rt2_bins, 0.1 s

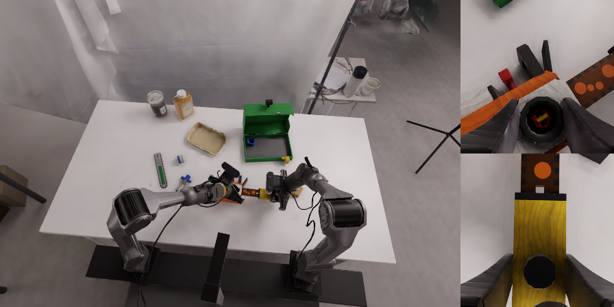R 258 -190 60, 2 37 -93, 100 -7 -1, 41. L 270 -24 84, 46 -37 -81, -59 -81 3, 34. Camera -150 -30 1059, 51 2 -86, 6 -100 1

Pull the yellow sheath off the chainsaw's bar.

0 127 117 127 128 128 127 255 128 128 128 129 128 128 255
